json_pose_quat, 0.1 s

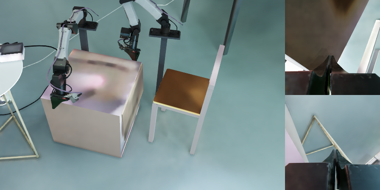R 635 -290 467, 50 0 -86, 86 -13 50, 0. L 118 97 423, 48 -9 -87, -74 50 -46, 0. Camera 1708 303 1802, -68 -6 -73, -12 99 4
{"right": {"position": [0.635, -0.290, 0.467], "rotation": [0.172, 0.727, 0.635, 0.195], "gripper": 0.000}, "left": {"position": [0.118, 0.097, 0.423], "rotation": [0.195, -0.474, 0.843, -0.162], "gripper": 0.000}}

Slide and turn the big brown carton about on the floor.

{"right": {"position": [0.611, -0.293, 0.446], "rotation": [0.135, 0.740, 0.642, 0.147]}, "left": {"position": [0.125, 0.093, 0.422], "rotation": [0.191, -0.470, 0.845, -0.167]}}
